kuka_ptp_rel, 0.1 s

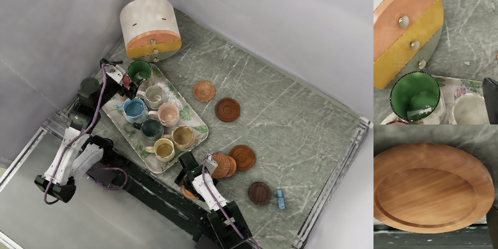R joints 63 95 49 -44 0 62, 84 -80 13, 1 0 -100, -1 -100 0, 92. L joints 9 41 52 -21 13 10, 282 316 331, 98 -8 -16, -10 -99 -13, 92. Camera -21 -125 1439, 22 15 -96, 56 -83 0

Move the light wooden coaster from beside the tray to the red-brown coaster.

R: PTP_REL {A1 -0.08, A2 0.12, A3 0.12, A4 -0.02, A5 -0.01, A6 -0.10}
R: GRIP(92.4)
